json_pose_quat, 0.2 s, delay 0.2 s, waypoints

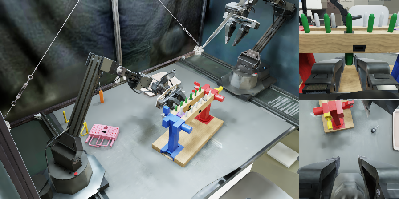R -1 -293 308, 0 46 -89, 100 0 0, 28. L -52 -18 120, -97 -19 -16, -19 98 -1, 14. Camera -573 586 755, 63 -49 -60, -62 -79 0
{"right": {"position": [-0.001, -0.293, 0.308], "rotation": [0.170, -0.687, -0.687, -0.167], "gripper": 0.028}, "left": {"position": [-0.052, -0.018, 0.120], "rotation": [0.647, 0.073, -0.756, 0.066], "gripper": 0.014}}

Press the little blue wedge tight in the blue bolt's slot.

{"right": {"position": [-0.001, -0.287, 0.303], "rotation": [0.158, -0.688, -0.691, -0.155]}, "left": {"position": [-0.051, -0.018, 0.118], "gripper": 0.031}}
